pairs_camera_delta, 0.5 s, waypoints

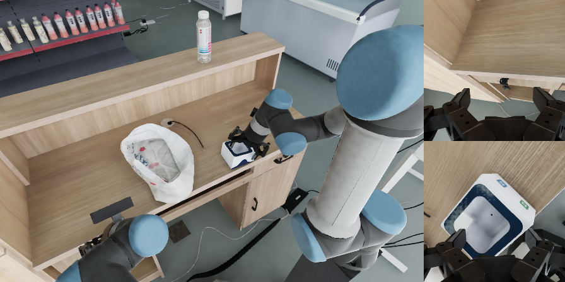R 117 42 974, -29 58 76, 88 47 -2, 85. L -292 262 692, -61 30 73, 69 -25 68, 85. Camera 777, 0 -70 -71

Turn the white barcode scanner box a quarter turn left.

R: position x=-1 y=-2 z=+5 rotation rx=-0.4 ry=-6.4 rz=-7.0 grip=+1 | L: position x=+0 y=+0 z=+0 rotation rx=-0.1 ry=+0.1 rz=+0.0 grip=+1
